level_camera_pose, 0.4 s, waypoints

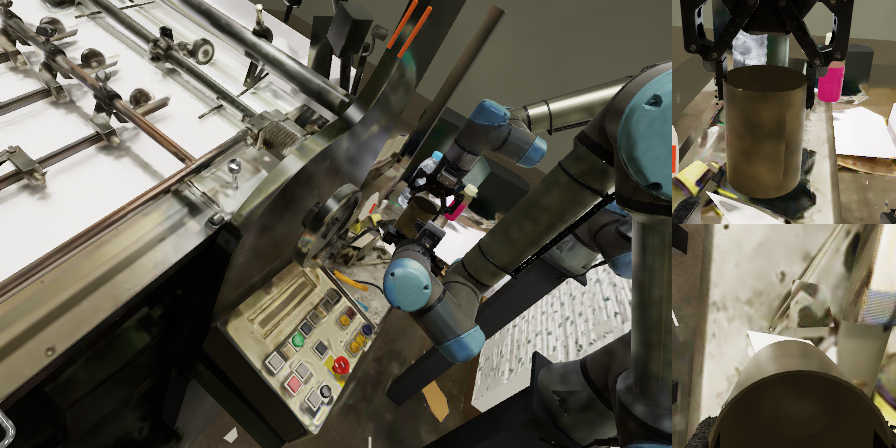R 457 465 767, 0 100 1, -89 0 45, 78. L 401 461 607, 43 34 84, 89 0 -46, 87. Camera 479, 25 60 76, 92 -39 0
R614616442500600501411500545078 L600615402543534584589500454087

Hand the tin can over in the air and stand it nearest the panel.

R609614420500600501411500545038 L600615402543534584589500454088
